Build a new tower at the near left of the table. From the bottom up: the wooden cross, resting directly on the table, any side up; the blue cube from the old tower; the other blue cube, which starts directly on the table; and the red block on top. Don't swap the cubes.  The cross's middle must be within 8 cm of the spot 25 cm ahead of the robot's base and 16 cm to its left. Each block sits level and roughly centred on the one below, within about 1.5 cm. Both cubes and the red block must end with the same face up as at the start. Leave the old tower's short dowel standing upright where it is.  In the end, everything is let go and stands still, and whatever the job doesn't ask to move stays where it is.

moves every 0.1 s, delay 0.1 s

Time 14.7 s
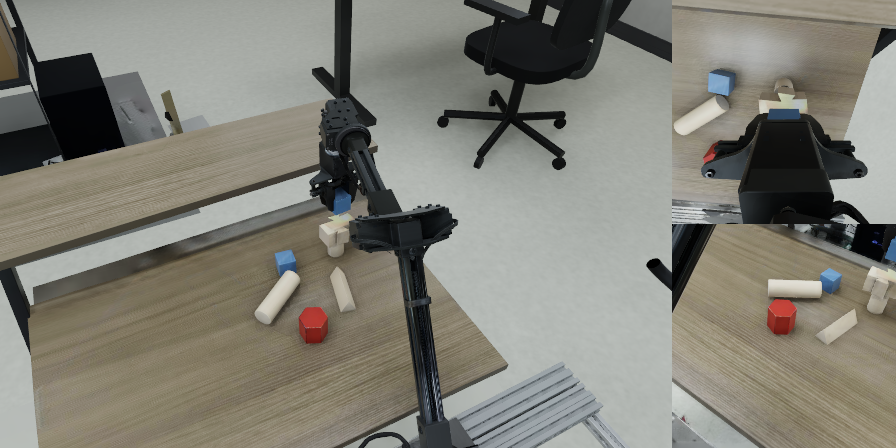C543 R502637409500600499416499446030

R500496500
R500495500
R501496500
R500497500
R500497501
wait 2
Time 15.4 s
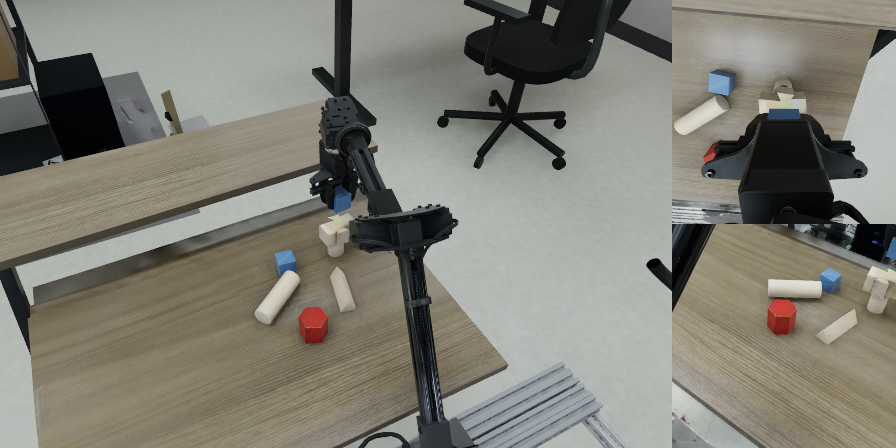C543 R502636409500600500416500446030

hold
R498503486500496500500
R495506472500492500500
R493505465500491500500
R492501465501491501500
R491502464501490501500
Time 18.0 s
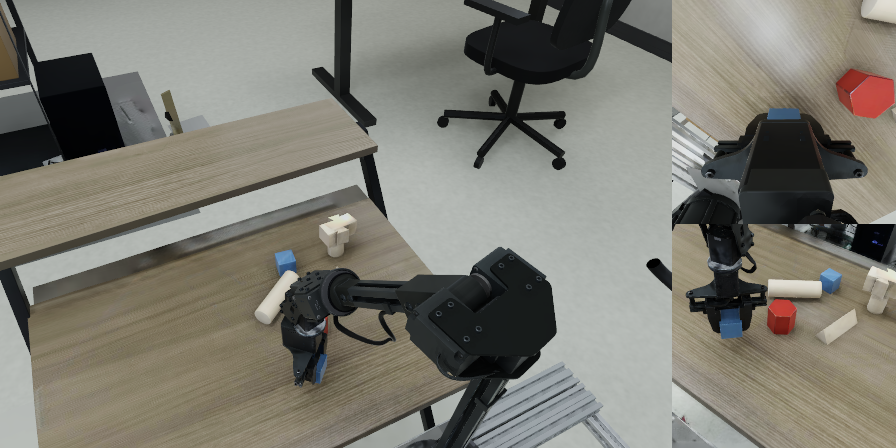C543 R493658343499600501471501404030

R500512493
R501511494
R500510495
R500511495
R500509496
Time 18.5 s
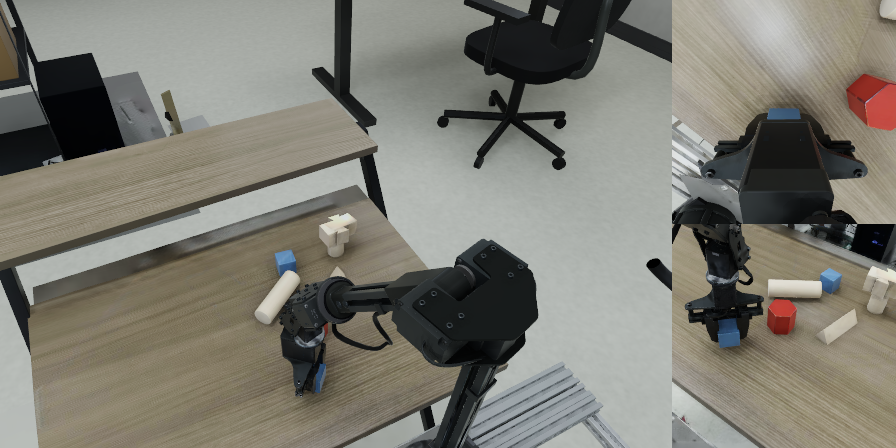C543 R493662343499600501473500404030

R500508496
R500508496
R501506495499500500527
R500505495499500500527
R500503496499500500517
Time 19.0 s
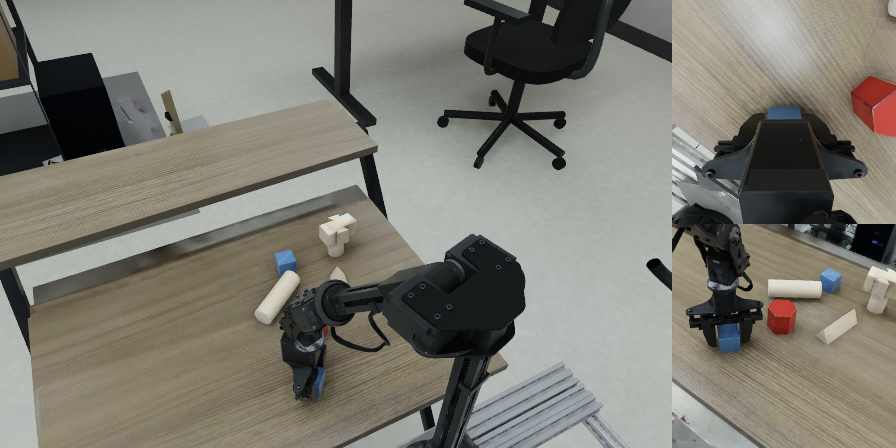C543 R493664342499600501473500404047

R500503496
R501503496
R501503496
R501502497
R500502498
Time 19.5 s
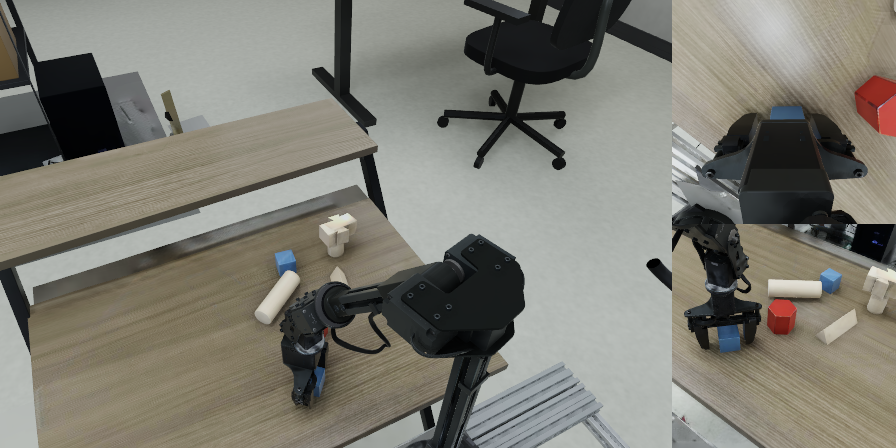C543 R493665342499600500473500404056

hold
hold
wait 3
R498485503
R496471506
R498465511500496500500
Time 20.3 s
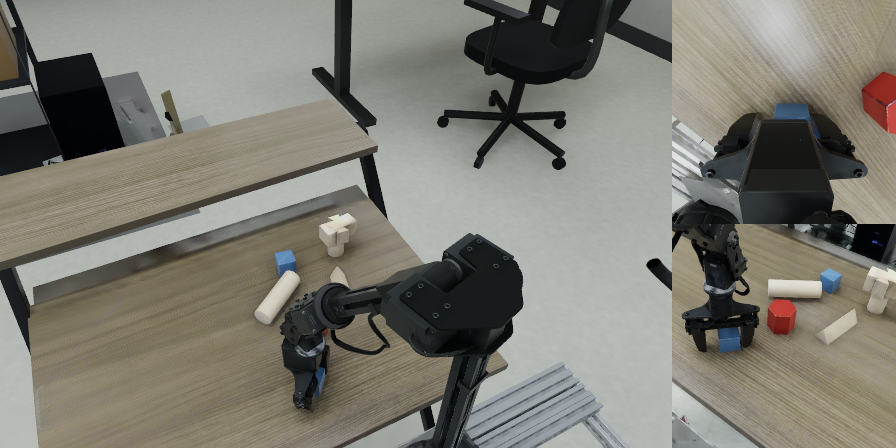C543 R494662340502600495473496404056

R497461518503492502500
R502469525502492502500
R505475533502492502500
R508483538501494501500
R508488539501494500500
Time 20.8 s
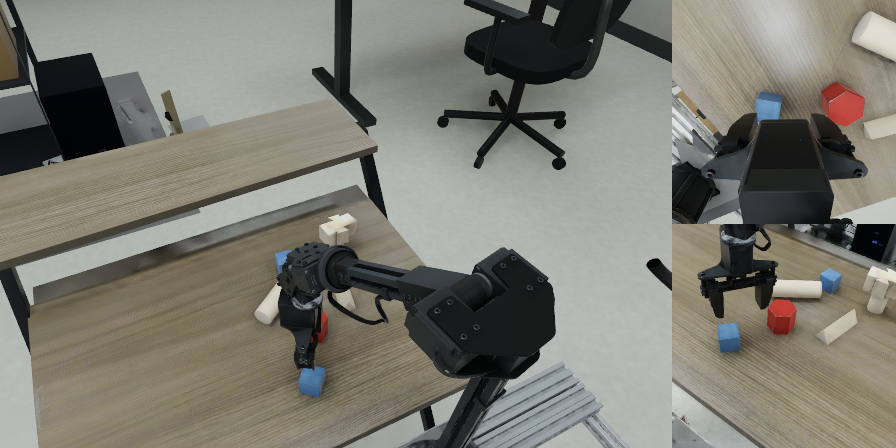C543 R493648352499600499494499400056

R509493538500494500500
R510495538500493500500
R511495538500493499500
R510495538499493499500
R510494538500493499500
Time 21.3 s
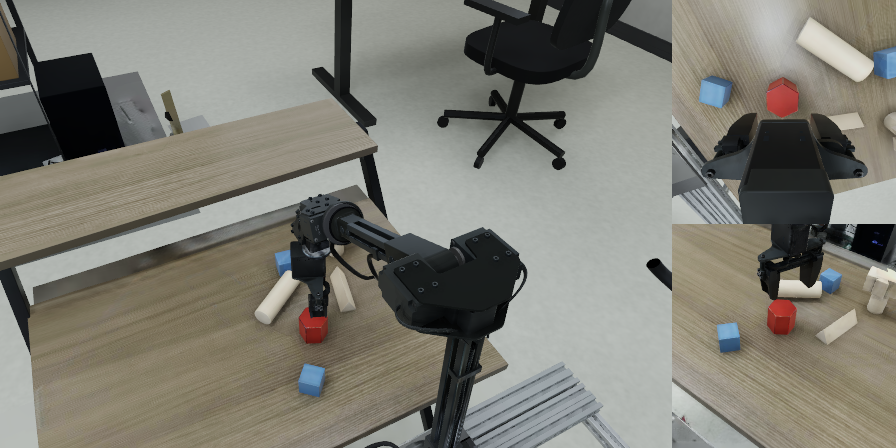C543 R495646367498600499509499400056

R510495538500493500500
R511495538500492500500
R511495538499493499500
R511496537499493499500
R511496537500492499500
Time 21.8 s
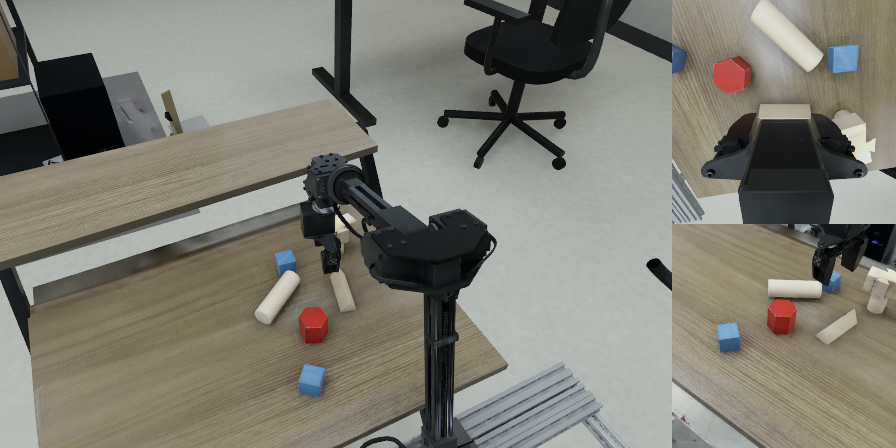C543 R498642387498600499527500404056

R512497538500492499500
R511498538500492500500
R511505536499493500500
R512511534499493499500
R509524521499496499500
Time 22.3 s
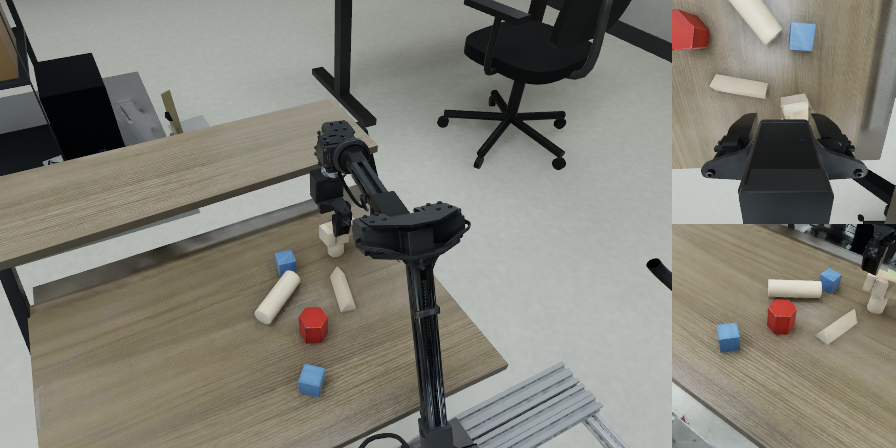C543 R502642405498600500543501410056

R506532510
R504525504
R504517501
R504510500
R504507500
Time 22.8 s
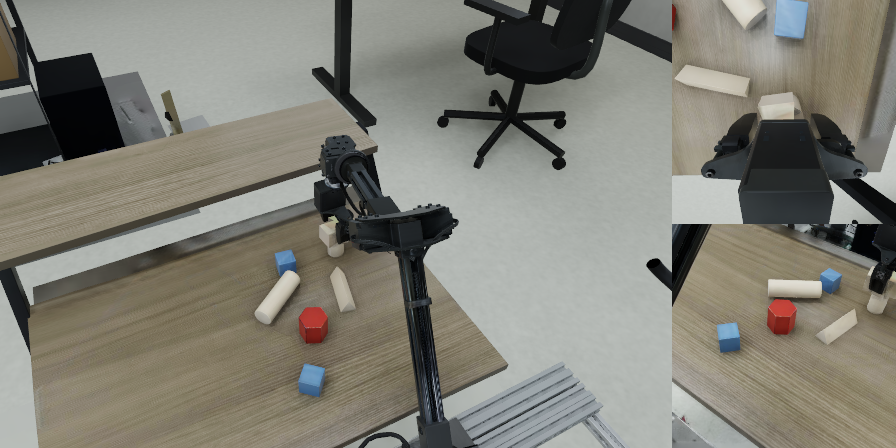C543 R502651408498600500544500410056

R504503501500501499482
R503501501500501499482
R503500501500501499489
R503499501500500500493
R503500501500501500493
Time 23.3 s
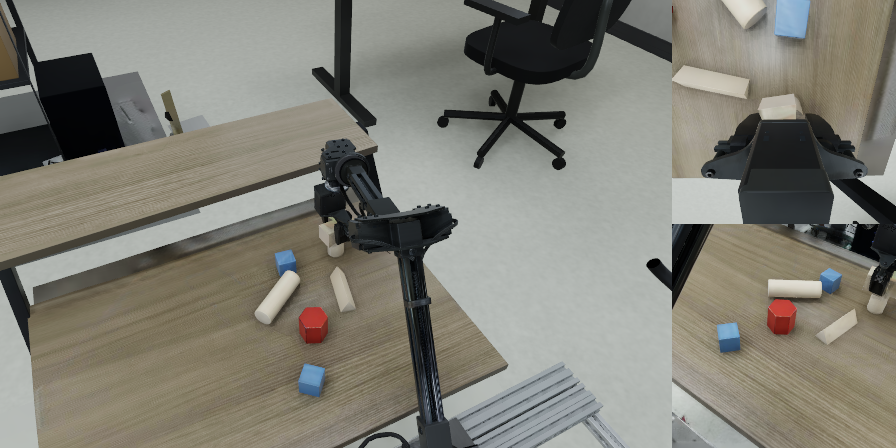C543 R502653407498600499544500410045

R503500501500501499493
R502477502
R502455503
R501465504
R501484503
R502494501
R502495500
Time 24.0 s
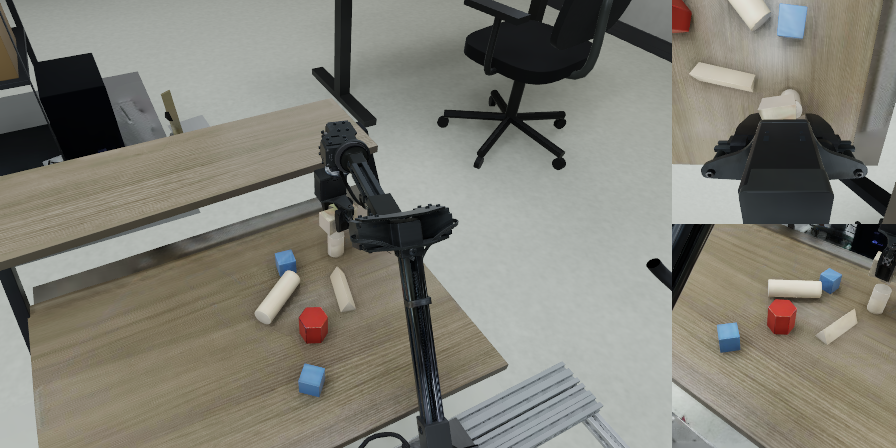C543 R503646408499600497544497410045

R501495500
R501495501
R501495500
R501496501
R500498501
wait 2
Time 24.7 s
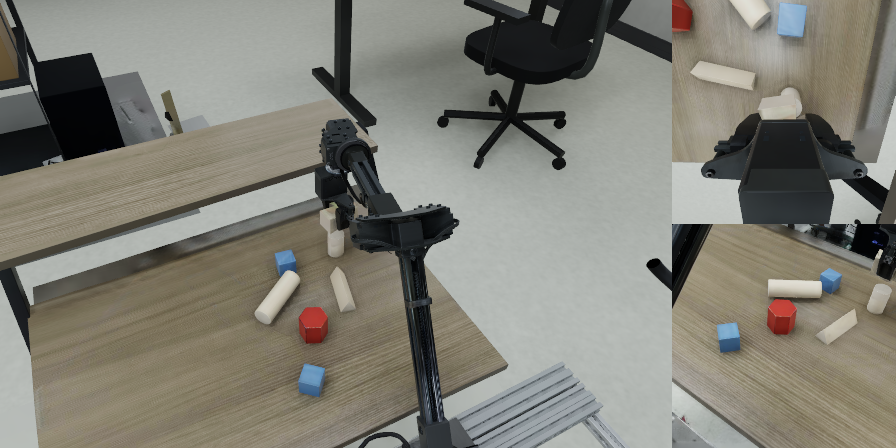C543 R503645408499600497544498410045

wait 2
R493501487500504500490
R486504474500508500490
R481502467500508500490
R478502466501507500490
R476501466502507501490
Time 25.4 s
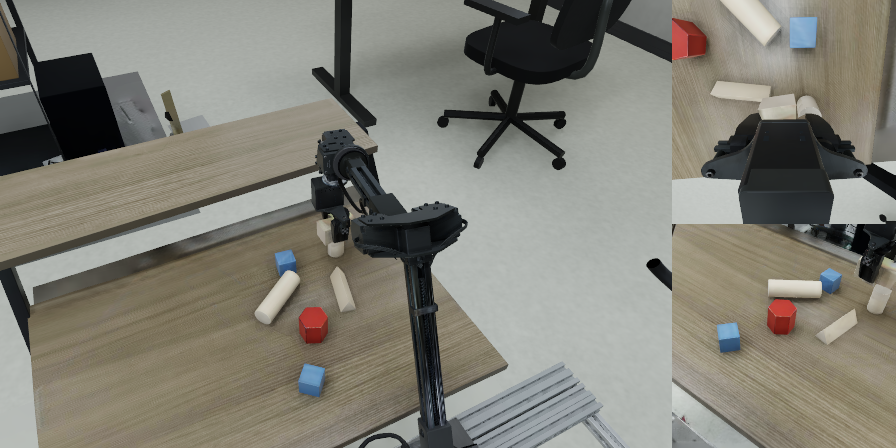C543 R499645398499600497529497404045

R478502466501507500490
R478503466500507500490
R478503466501507500490
R478503465501507500490
R478504464500507500490
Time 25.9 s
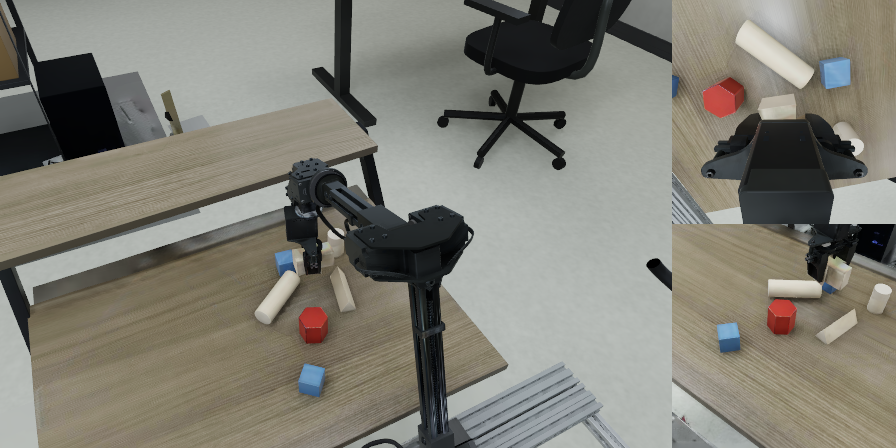C543 R490647382500600497512497401045

R478504465501507500490
R478504465501507500490
R478505464501507501490
R479506465501506501490
R479508464500506500490
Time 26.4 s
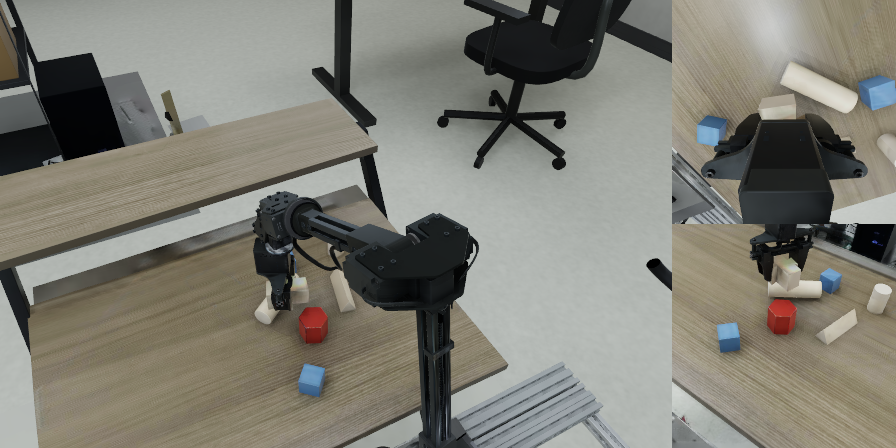C543 R481649366500600498494498400045

R480510465500507500490
R482517468500506500490
R485520472500505500490
R490516480499503499490
R494517487499503499490
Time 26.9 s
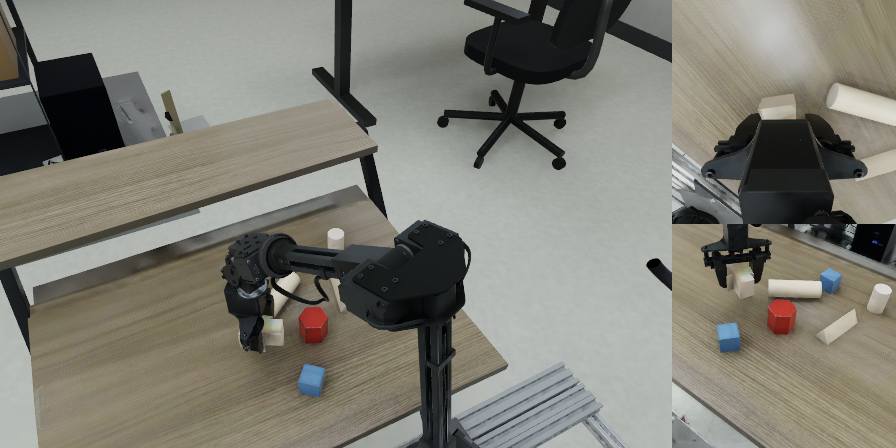C543 R473654354500600499481499402045

R496520491500504500490
R499520491499504499490
R500518492499503498490
R499513494
R500512495
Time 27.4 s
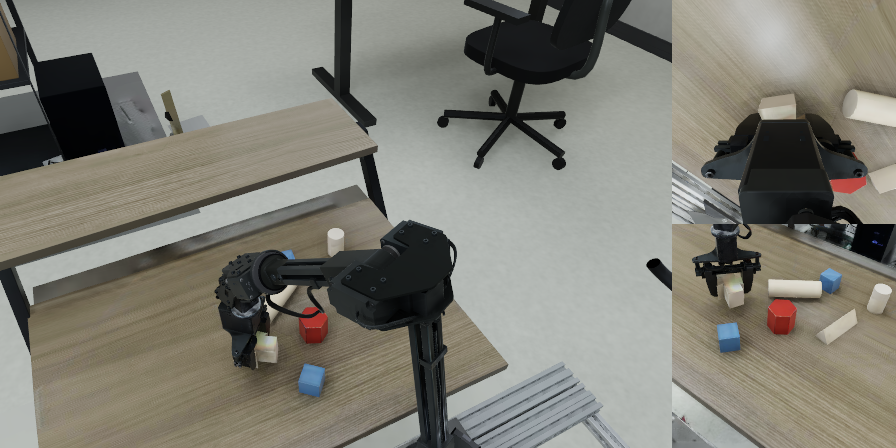C543 R472660352499600501475501403045

R500512496
R502513496
R501511496
R502510495
R502509496
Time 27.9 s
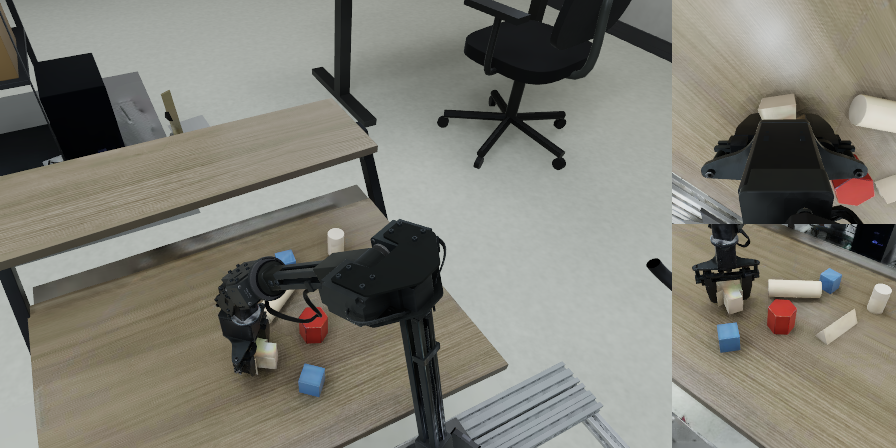C543 R472663352499600501475501403045

R501507496499500499514
R501506497499500500513
R501505497499500500509
R501505496
R501505496
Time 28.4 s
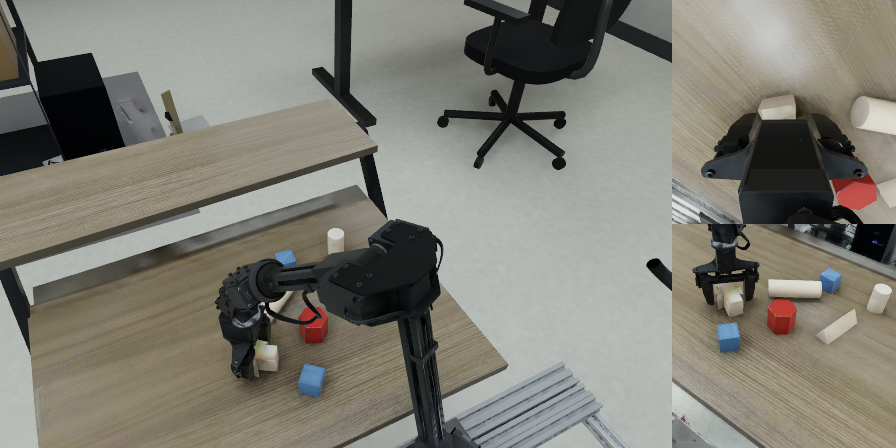C543 R471663352499600501475501403056

R502505497
R501503498
R500502498
hold
hold
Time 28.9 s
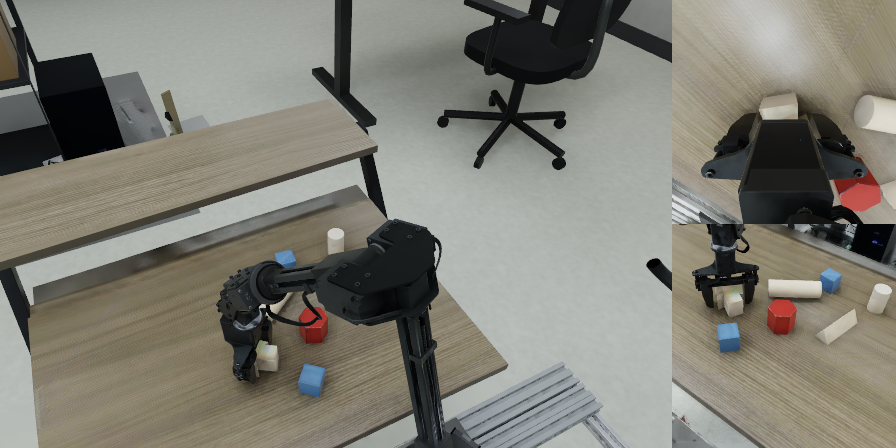C543 R472665351500600501475500403056

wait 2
R497485503
R495471505
R504468501
R510468499502501503500
R519477495502501503500
R523486492
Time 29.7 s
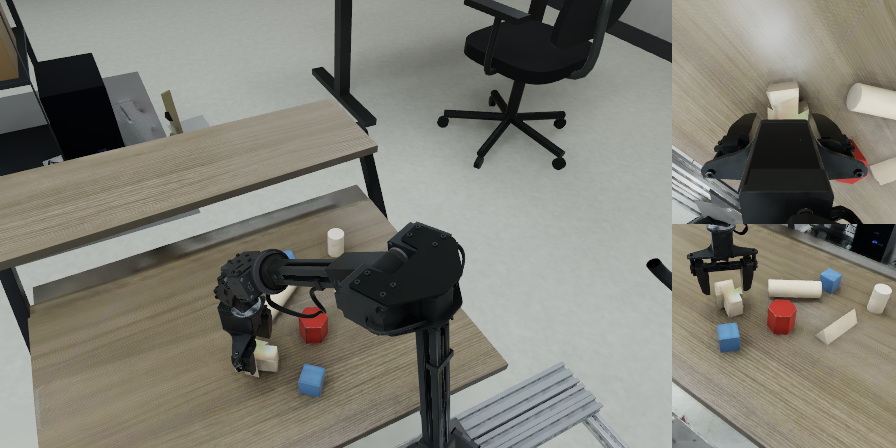C543 R474655349499600500476500403056

R519492494
R515493497
R515495496
R515496496
R512496497501501502500
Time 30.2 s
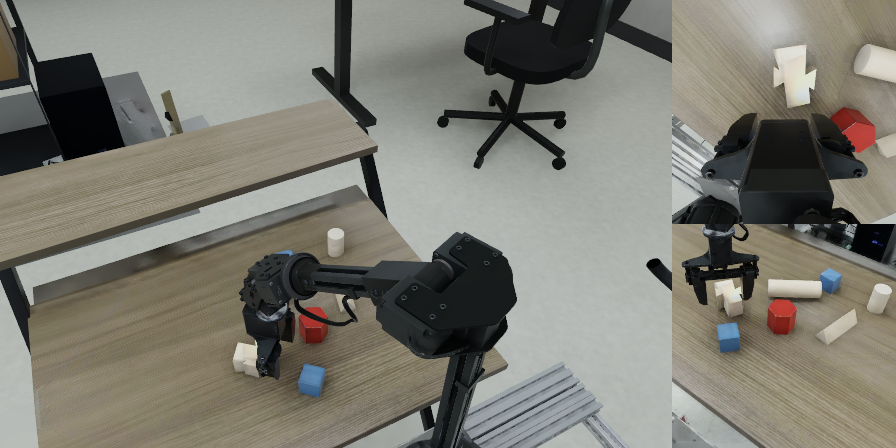C543 R482653346500600500476500403056

R509496498
R506497500
R506497500
R507497499
R508497499
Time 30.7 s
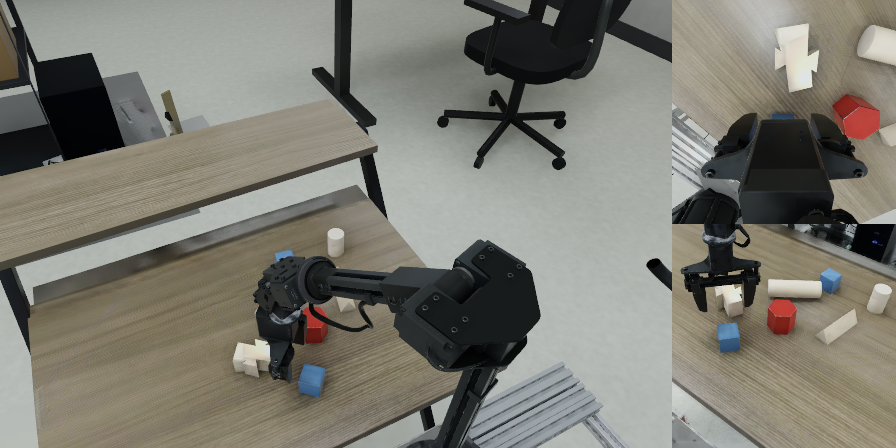C543 R487653345499600500476500403056

R506497499
R503498500
R501498500
R501498501
R501498501
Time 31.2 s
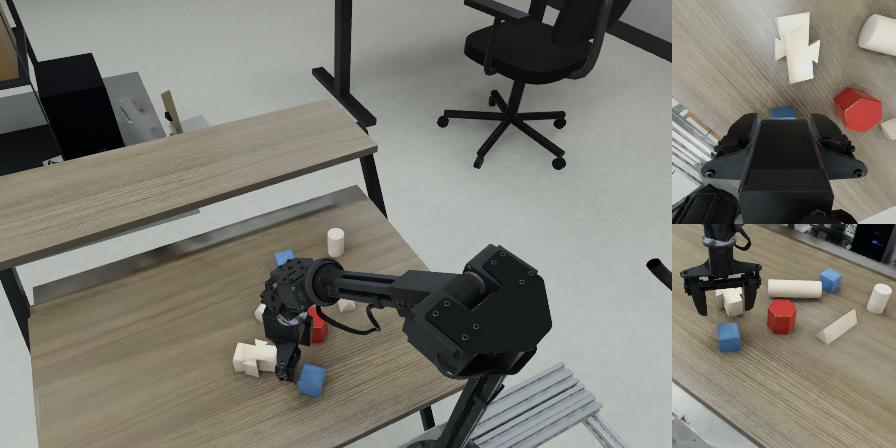C543 R488652344499600500476500403056

R500498501
R500498501
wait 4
R510509496499499499500
R519518492498498497500
R516525493498500497500
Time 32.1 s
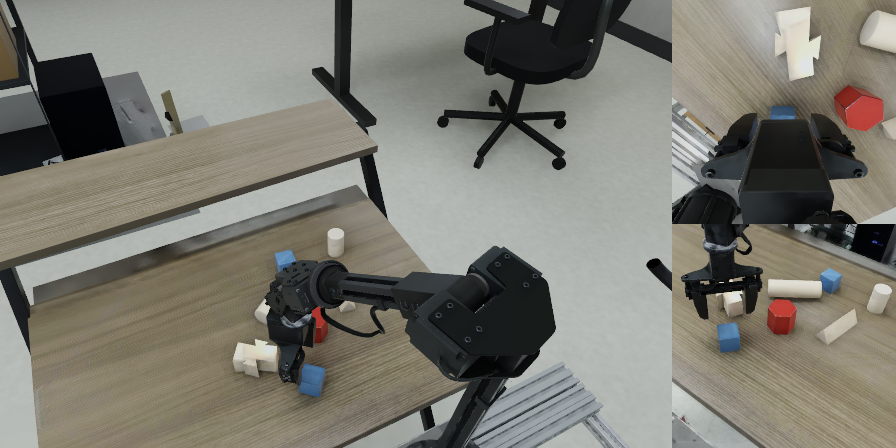C543 R491655343500600499477499403056

R508528497
R504523499
R504519498
R502512499
R502509498
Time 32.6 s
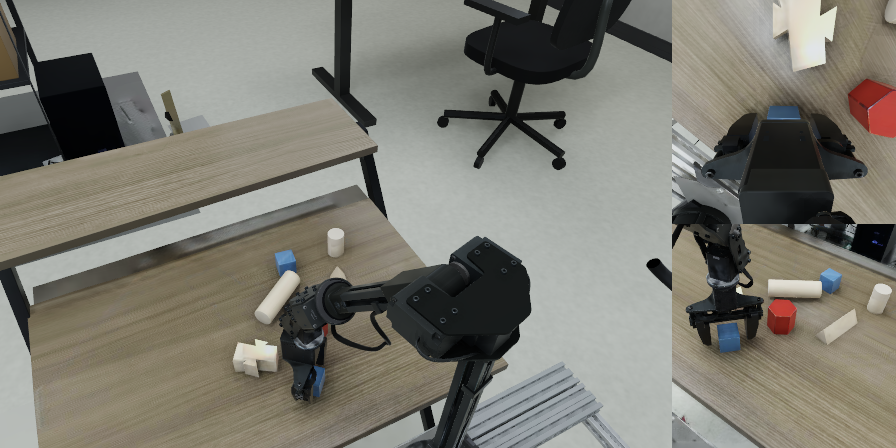C543 R493664343499600500476500403056

R502505499500499499469
R501503499500499499469
R502502499499500499482
R501502499
R501502499
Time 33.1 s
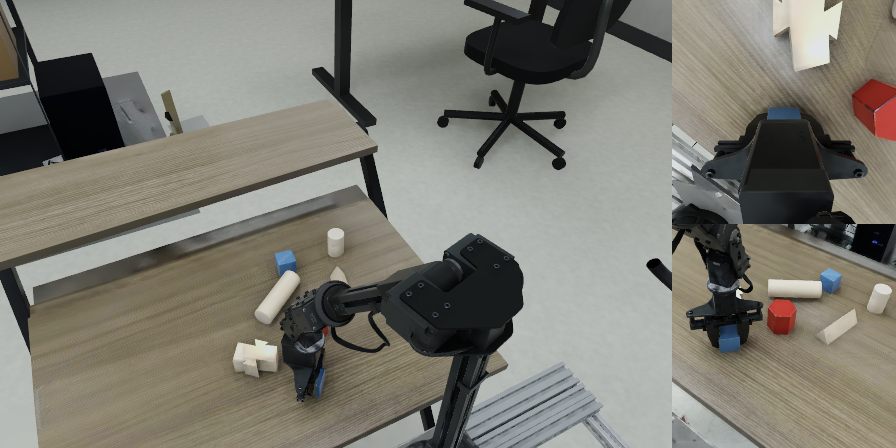C543 R493664343499600501476500403030

R502502499
R499480503500499499506
R497457505
R497467505
R494483508504500503500
R498495503
R498496503
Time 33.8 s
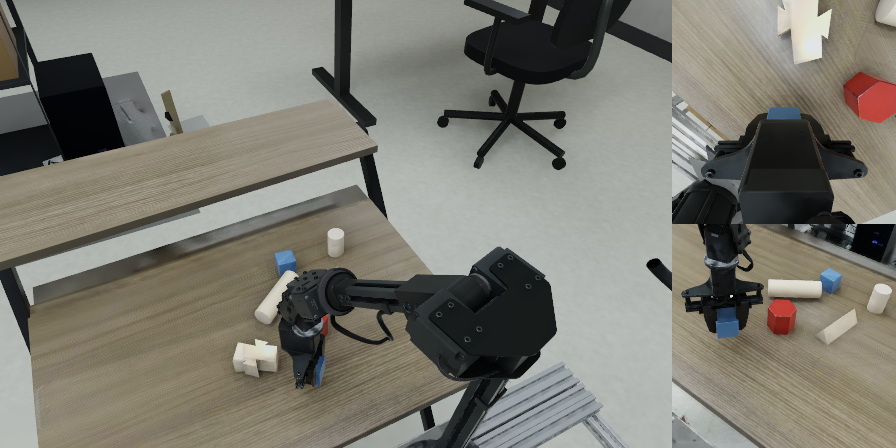C543 R493656342501600498476498403030

R498496503
R499496502
R500498501
hold
R489494504
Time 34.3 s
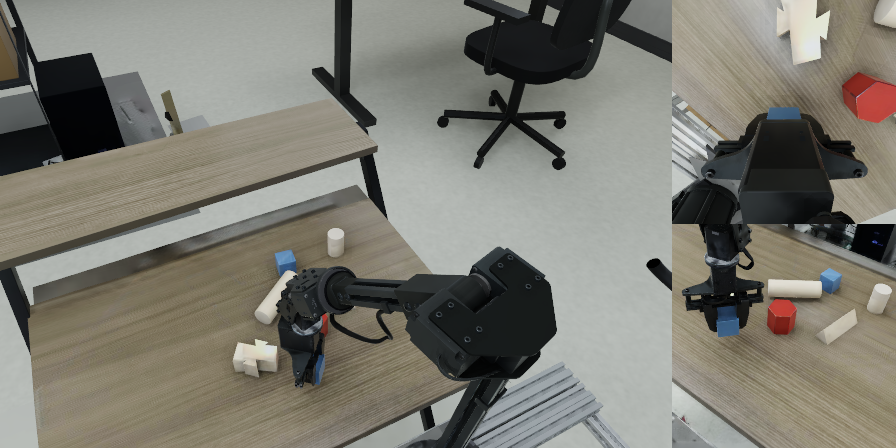C543 R493656342501600498476498403030

R479490508
R472493510
R470499508500500500500
R470502507
R473503506
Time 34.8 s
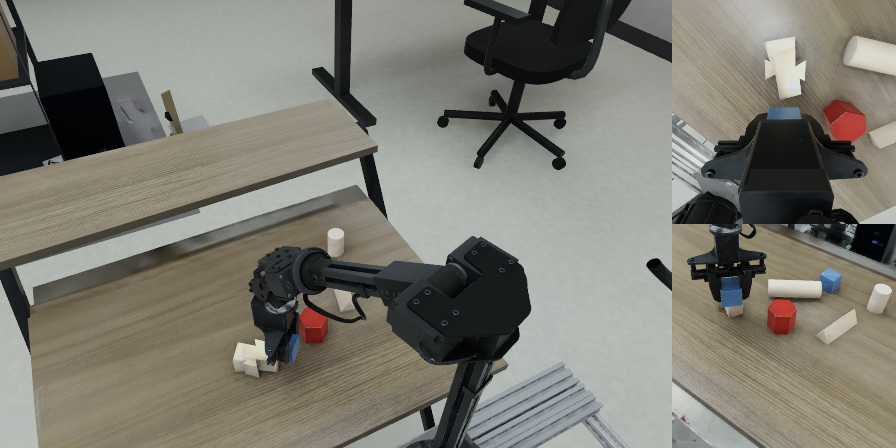C543 R481651349498600501474500403030

R481503504
R485507502
R487509502499500500500
R488509502
R490507501
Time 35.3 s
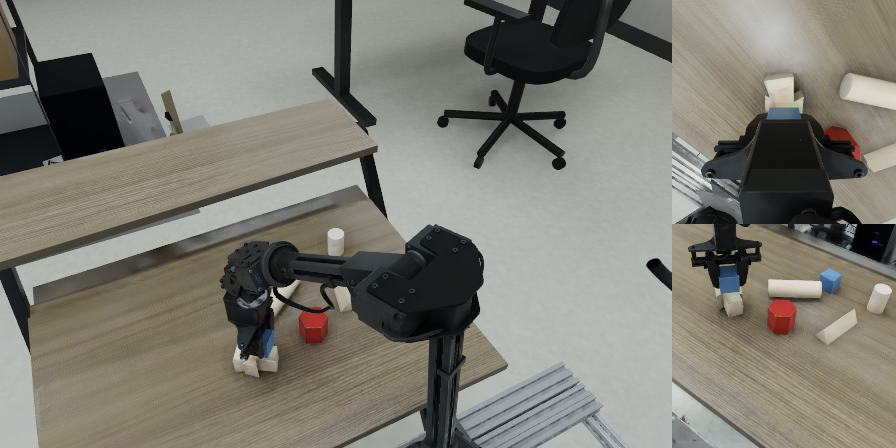C543 R474653351499600500475499403030

R492505500
R495507499
R497509499
R498509499
R498508498
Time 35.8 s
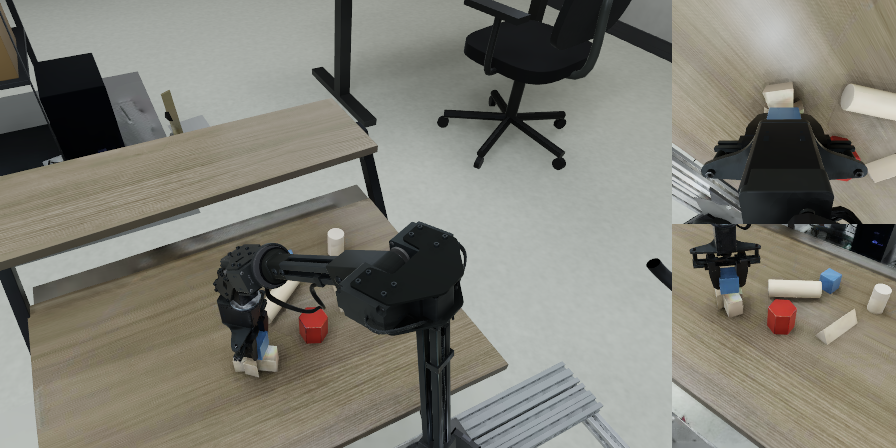C543 R472655352500600500475499403030

R499508498
R499506498500501501527
R499504498500501500527
R499503497499501500517
R500503498
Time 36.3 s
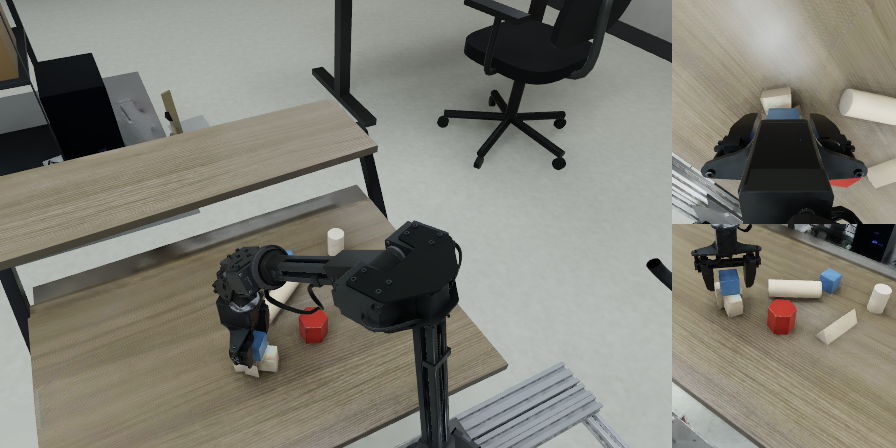C543 R472656352498600501475500403056

R500503498
R500503497
R500502497
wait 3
R498486502
R496471504
R499466509500507500500
R499465517502514502500
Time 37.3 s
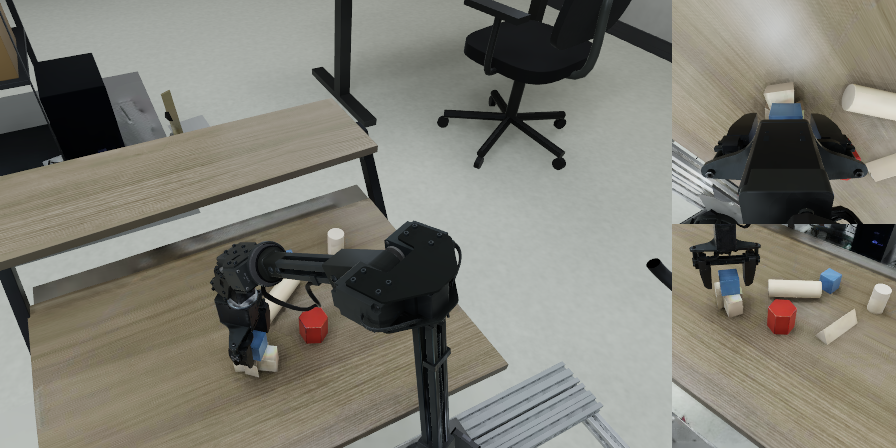C543 R472653352502600498473498404056

R504477527502517502500
R508488534501517501500
R511498538500518500500
R511505538500519500500
R512509537499519499500
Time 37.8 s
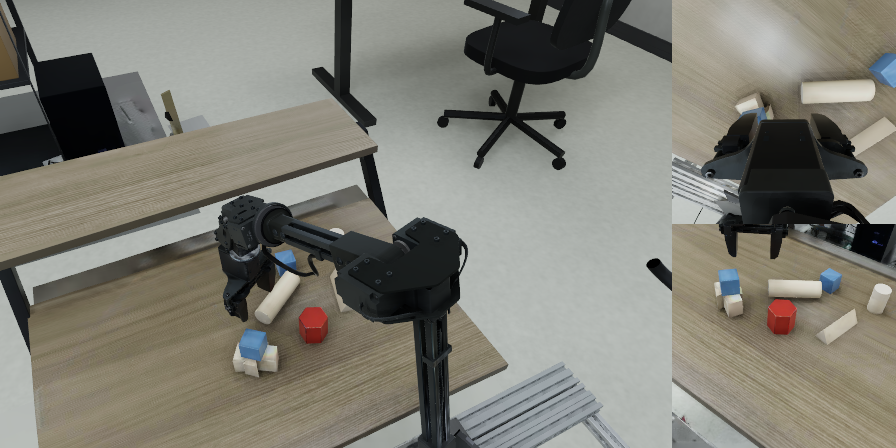C543 R472645367498600501446500416056

R512509537499518499500
R511509537499518499500
R512509537499518500500
R512509536499517500500
R511508533499516499500
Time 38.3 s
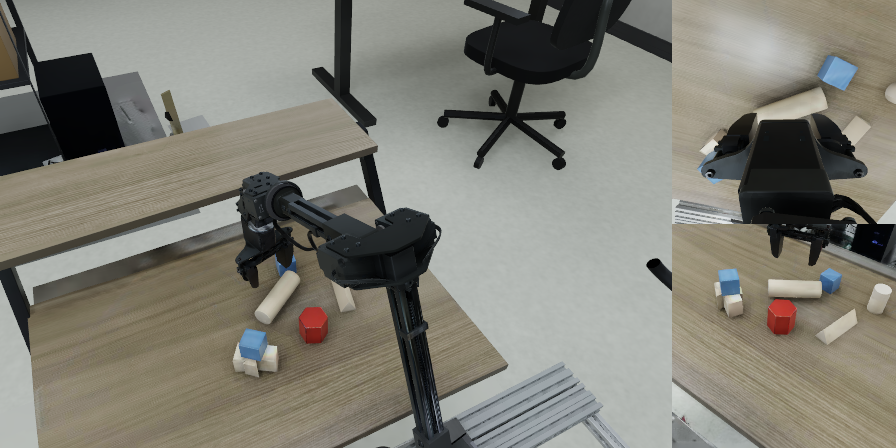C543 R476649384499600501423500436056

R509506523499511499500
R507506519500509500500
R507504517500509500500
R506503516499508499500
R506502514499507499500
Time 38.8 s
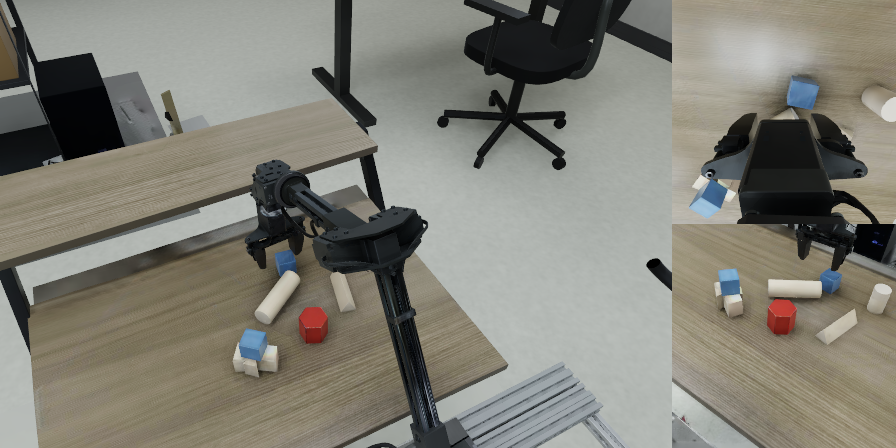C543 R478652394499600501414500450056

R505502512500505500500
R505501508500503500500
R505500508500506500500
R504500508500509500500
R504500509500509499500
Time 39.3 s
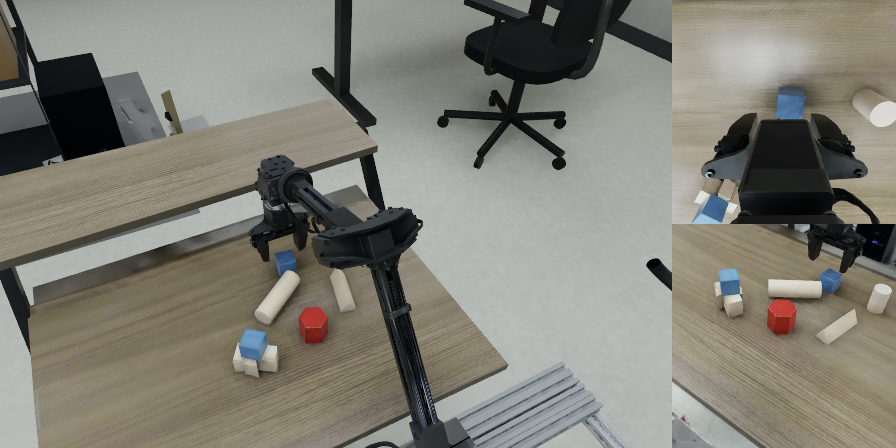C543 R479653398499600501409500458056

R504500508500508500500
R504500506500505500500
R503499503
R502498502
R502497501
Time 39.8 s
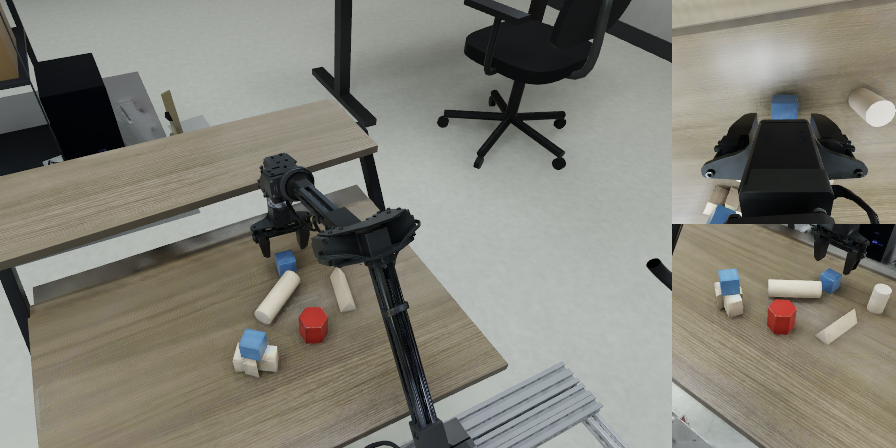C543 R479654400499600501406500465056

R502497501
R502498501
R502498502
R502499501
R501499500
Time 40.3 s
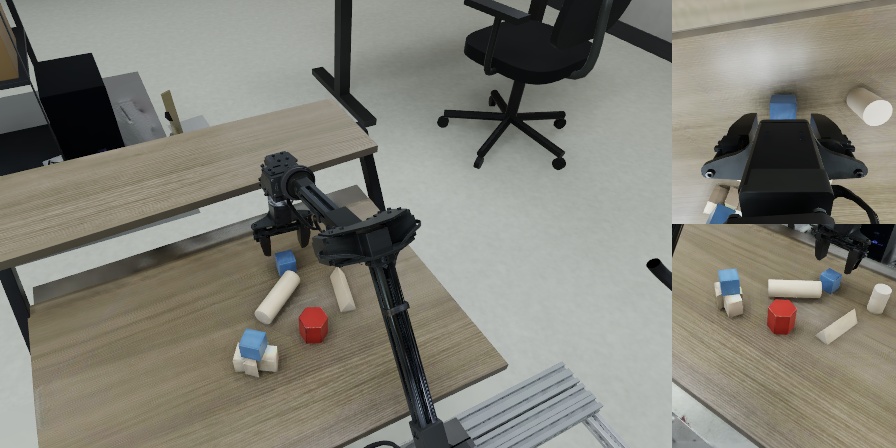C543 R480653400499600501406500465056

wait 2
R495509496500497500500
R491520491499495499500
R492525494500496499500
R498530496
R497524496
R499517497
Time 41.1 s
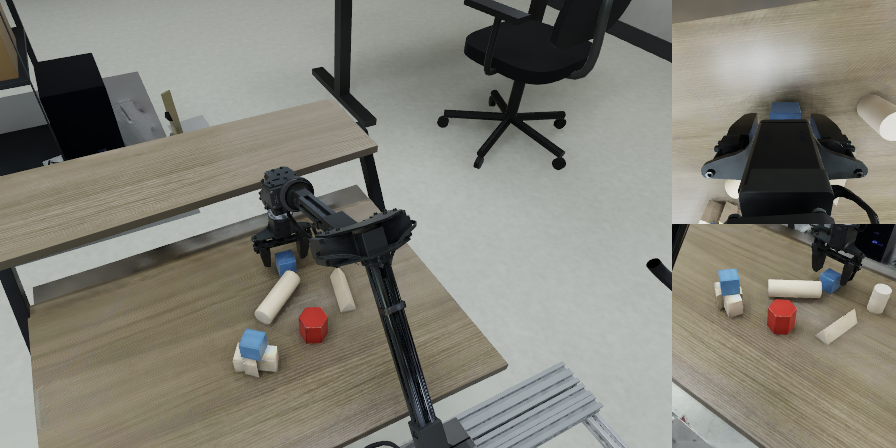C543 R479662400499600501406500465056

R499511498
R499509498
R499506498500499500469
R499505498500499500469
R499503498500499500481
